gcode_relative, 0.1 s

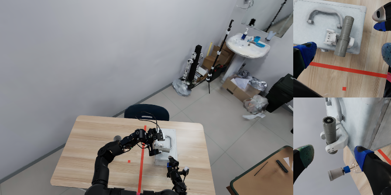R 262 -192 215, 89 24 -39, -40 2 -91, 59. L 325 -117 308, 9 -59 -80, -99 -14 -1, 94. Camera -47 -59 1242, 63 4 -78, 7 -100 1

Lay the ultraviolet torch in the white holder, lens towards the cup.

T1 G91 G1 X1.0 Y0.6 Z0.1 A0.0 B0.0 C0.0 S60.3
T2 G91 G1 X0.0 Y0.0 Z0.0 A0.0 B0.0 C0.0 S95.1
